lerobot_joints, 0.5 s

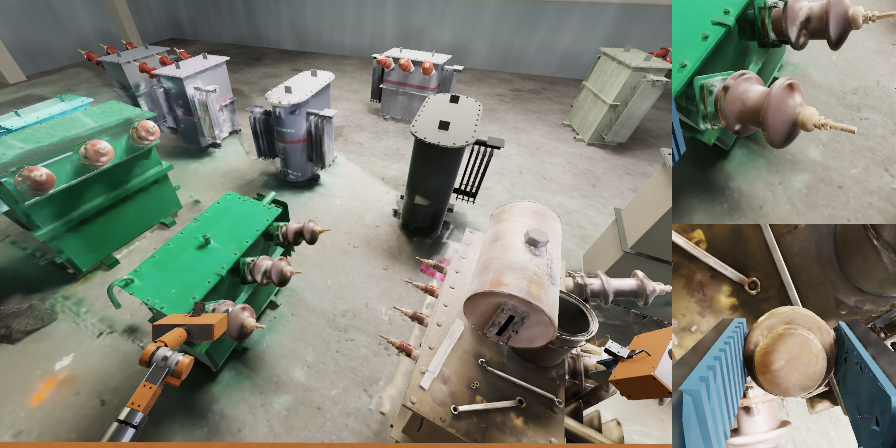R joints 101 -17 -110 -88 82 69 -35, 322 -614 259, 21 15 -97, 60 -80 0, 34. L joints -80 -87 103 -100 14 45 -20, 522 387 163, 73 0 -69, 1 -100 0, 88. Torso joints 490. Base. Camera 59 1 969, 73 0 -68, 0 -100 0
{"right_j1.pos": 101.4, "right_j2.pos": -17.1, "right_j3.pos": -109.8, "right_j4.pos": -88.1, "right_j5.pos": 81.9, "right_j6.pos": 69.3, "right_j7.pos": -35.1, "right_grip.pos": 38, "left_j1.pos": -80.4, "left_j2.pos": -87.2, "left_j3.pos": 103.3, "left_j4.pos": -100.2, "left_j5.pos": 13.7, "left_j6.pos": 45.4, "left_j7.pos": -20.0, "left_grip.pos": 100, "t1.pos": 490.0, "forward.pos": 0.0, "left.pos": 0.0, "turn_left.pos": 0.0}

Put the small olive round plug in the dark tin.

{"right_j1.pos": 116.4, "right_j2.pos": -28.9, "right_j3.pos": -103.1, "right_j4.pos": -67.8, "right_j5.pos": 65.8, "right_j6.pos": 80.5, "right_j7.pos": -53.5, "right_grip.pos": 0, "left_j1.pos": -80.4, "left_j2.pos": -87.2, "left_j3.pos": 103.3, "left_j4.pos": -100.2, "left_j5.pos": 13.7, "left_j6.pos": 45.4, "left_j7.pos": -20.0, "left_grip.pos": 100, "t1.pos": 489.9, "forward.pos": 0.0, "left.pos": 0.0, "turn_left.pos": -0.1}
